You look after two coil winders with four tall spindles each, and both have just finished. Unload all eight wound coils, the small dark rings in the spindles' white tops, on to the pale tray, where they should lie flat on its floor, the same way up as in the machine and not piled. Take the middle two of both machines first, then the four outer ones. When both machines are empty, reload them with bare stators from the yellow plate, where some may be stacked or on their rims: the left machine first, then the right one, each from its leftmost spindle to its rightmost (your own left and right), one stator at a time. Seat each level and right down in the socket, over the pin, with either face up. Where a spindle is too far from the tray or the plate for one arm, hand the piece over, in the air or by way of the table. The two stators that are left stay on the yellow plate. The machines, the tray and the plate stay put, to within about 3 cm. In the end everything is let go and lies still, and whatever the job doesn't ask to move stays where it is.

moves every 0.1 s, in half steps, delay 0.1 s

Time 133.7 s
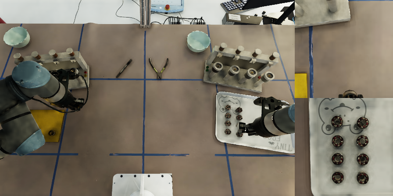C569 R605677276500600500598500481039 L424677303500600500600500499025

L735484531
L735490531
L735498531
L735504531
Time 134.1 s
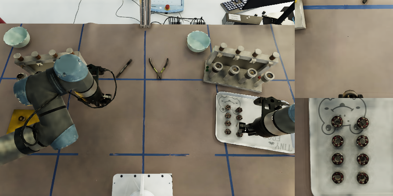C569 R605677276500600500598500481039 L452676307500600500600500499025

L735512531
L735520531
L731534530
L728548531
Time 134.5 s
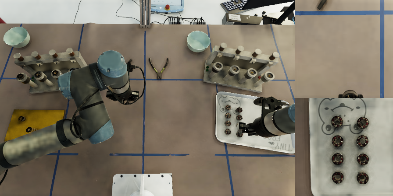C569 R605677276500600500598500481039 L480677311500600500600500499025

L699570526
L670588522
L620594514
L580592508
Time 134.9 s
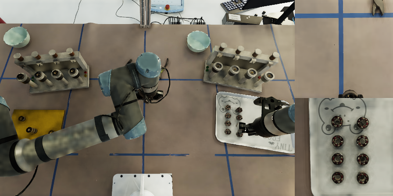C569 R605677276500600500598500481039 L504685314500600500600500499025

L548578504
L526566502
L514548501
L508536499
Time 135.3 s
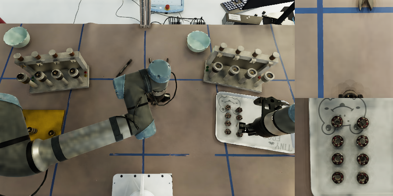C569 R605677276500600500598500481039 L511695315500600500600500499025

L506522499501500498514
L504512498501500498514
L503504500501500498514
L503502500500500500514
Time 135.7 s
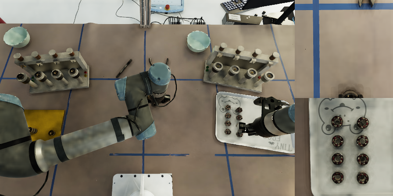C569 R605677276500600500598500481039 L511699315500600500600500499025

L501500498500500500513
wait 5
R488498503 L502486501
R474498508 L502472501
R437496520500498500500 L484448495
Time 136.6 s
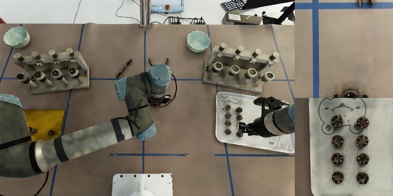C569 R605677276500600500598500481039 L512699315500600500600500499039

R402494533 L464428490
R359492546502494501500 L415418476
R328492557500492500500 L372416463
R307494564500490500500 L336422448
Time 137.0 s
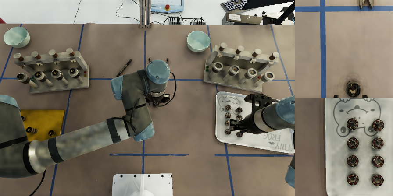C569 R595677279500600500598500482039 L508691313500600500600500499039

R294494569500488500500 L311430438
R287498571500486500500 L293440432
R284500572500486500500 L285448429
R283504573500486500500 L282458426
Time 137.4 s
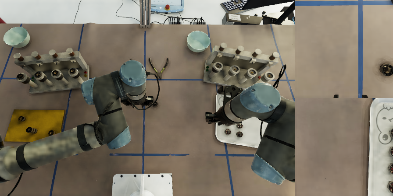C569 R571677287500600500599500487039 L488683306500600500600500499039

R283508573500486500500 L279464427
R283516573500486500500 L279472424
R281522572500486500500 L277478426
R288532570500486500500 L279486424
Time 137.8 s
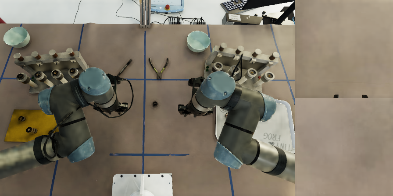C569 R545678296500600500600500493039 L461679297500600500600500499039

R295540567500488500500 L280490425
R325550558500490500500 L280498425
R354558547500494500500 L280504425
R396558534 L280514425
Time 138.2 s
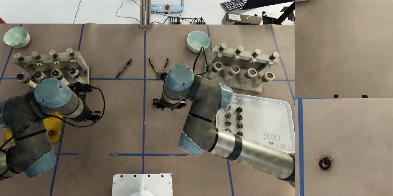C569 R522683304500600500600500498039 L435678288500600500600500499039

R431556521 L281520424
R459542511 L287530426
R478528506 L292540427
R488516503 L322548437
